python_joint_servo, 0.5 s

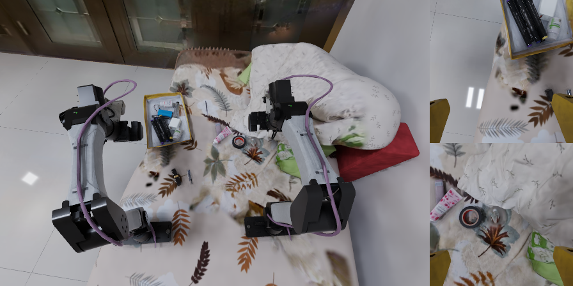R joints 2 72 67 -55 3 2, 309 -228 214, 51 -3 -86, -3 -100 2, 93. L joints 13 71 73 -67 6 10, 276 275 234, 45 -1 -90, 2 -100 2, 94. Camera -179 -8 868, 54 -3 -84, -5 -100 0
right.servo_j([0.029, 1.252, 1.173, -0.951, 0.045, 0.043])
right.gripper.move(0.093)
left.servo_j([0.228, 1.234, 1.278, -1.164, 0.113, 0.182])
left.gripper.move(0.094)

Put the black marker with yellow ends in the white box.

right.servo_j([-0.209, 1.226, 1.260, -1.118, -0.093, -0.178])
right.gripper.move(0.094)
